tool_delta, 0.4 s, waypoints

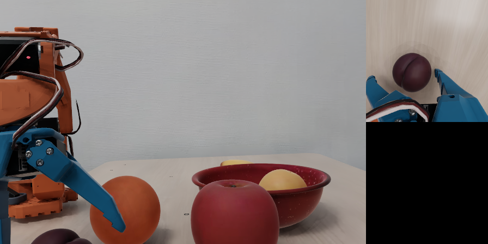R -118 98 235, 5 98 -18, -99 3 -13, 75. Camera 138, 0 3 100, 100 5 0

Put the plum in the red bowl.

R498497512500500500474
